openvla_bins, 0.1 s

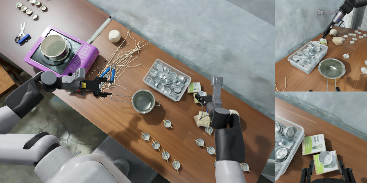R 351 23 984, 7 -32 95, 99 13 -3, 56. L -140 -19 896, 90 9 43, 3 96 -27, 55. Camera 1034, 0 -27 -96

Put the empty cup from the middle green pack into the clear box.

128 129 128 128 128 128 200 128 128 128 128 128 128 205
